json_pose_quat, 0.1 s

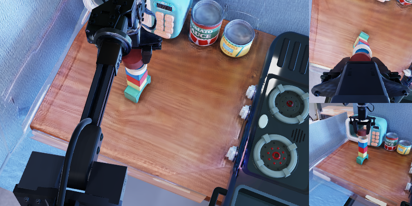R 371 82 168, 1 -1 -100, 34 -94 1, 41. Camera 87 -78 781, 33 13 -94, 38 -92 0
{"arm": {"position": [0.371, 0.082, 0.168], "rotation": [0.005, 0.985, 0.175, 0.003], "gripper": 0.041}}

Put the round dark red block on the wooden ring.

{"arm": {"position": [0.374, 0.080, 0.163], "rotation": [-0.002, 0.985, 0.175, -0.005], "gripper": 0.000}}
